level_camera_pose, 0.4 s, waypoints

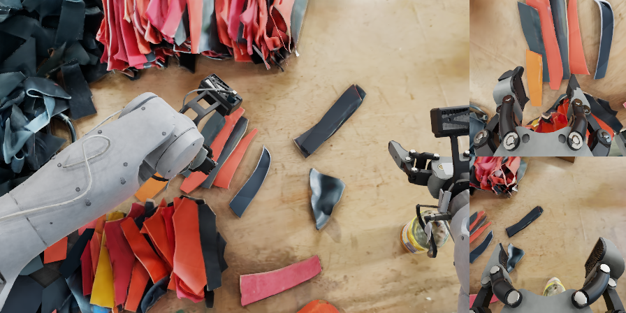R 297 821 260, -10 57 81, 99 2 12, 121. L -66 959 277, 14 97 19, 74 2 -67, 61. Camera 1025, 0 96 27, 100 0 0
R574705315490557581599502512121 L484740319514597519574502433061

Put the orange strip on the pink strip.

L472741315511598514572502431062
